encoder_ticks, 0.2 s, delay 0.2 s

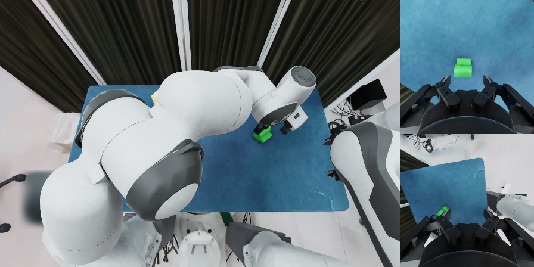R joints -7 -44 -8 -157 -6 113 36, 301 -339 287, 0 0 -100, -100 4 0, 85. L joints -27 30 -20 -104 14 134 35, 468 -208 114, 2 -1 -100, -73 69 -2, 85. Camera 114 21 851, 37 4 -93, 12 -99 0
1966,1546,1952,260,1976,3336,2461,85,1742,2392,1826,861,2206,3569,2449,85

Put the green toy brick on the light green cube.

1966,1546,1952,260,1976,3336,2461,85,1732,2445,1827,931,2212,3532,2467,85
